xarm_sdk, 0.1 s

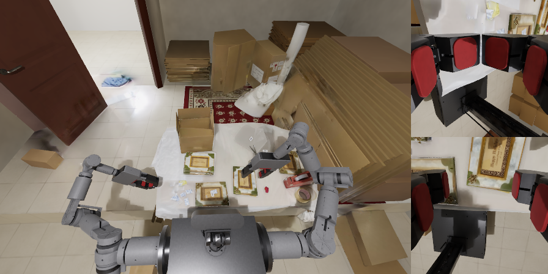R 416 -297 259, 13 16 -98, 2 -99 -15, 106. L 425 360 107, 0 -72 -70, -6 -70 72, 1. Camera -81 49 1256, 64 -4 -77, -4 -100 2
right.set_servo_cartesian([415.7, -297.1, 258.6, -171.0, -7.8, -0.1])
right.set_gripper_position(850)
left.set_servo_cartesian([425.1, 359.5, 107.4, 134.2, -2.2, -2.3])
left.set_gripper_position(11)

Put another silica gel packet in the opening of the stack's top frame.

right.set_servo_cartesian([413.8, -295.5, 256.4, -171.2, -7.3, 0.3])
right.set_gripper_position(849)
left.set_servo_cartesian([423.7, 361.9, 102.6, 134.5, -1.8, -2.3])
left.set_gripper_position(0)
